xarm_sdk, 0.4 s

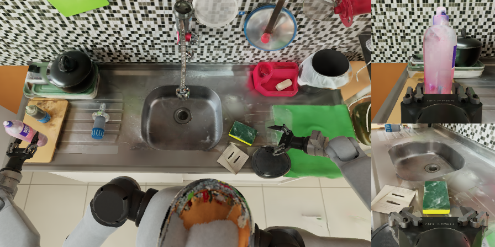R 416 -197 174, 14 78 -61, 99 -17 0, 98. L 119 758 210, 92 28 -26, 29 -96 0, 55. Camera 26 38 1139, 34 11 -94, 30 -95 0
right.set_servo_cartesian([415.6, -196.7, 173.7, 179.7, -52.1, 80.5])
right.set_gripper_position(819)
left.set_servo_cartesian([118.8, 758.4, 209.7, -179.8, -74.8, 16.4])
left.set_gripper_position(461)

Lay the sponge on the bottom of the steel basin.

right.set_servo_cartesian([424.3, -151.4, 137.3, 179.7, -52.2, 80.5])
right.set_gripper_position(825)
left.set_servo_cartesian([119.2, 758.1, 210.6, -179.3, -74.8, 16.3])
left.set_gripper_position(778)
